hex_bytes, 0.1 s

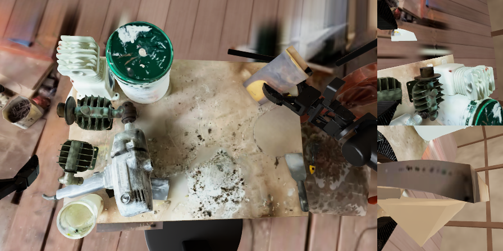R 372 739 295, -62 38 69, 77 10 64, 82. L -337 604 37, 13 75 65, 98 0 -20, 105. Camera 859, 11 98 17, 99 -12 0

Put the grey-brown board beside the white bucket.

7FF80B7FF80080080041C800800800800800800000
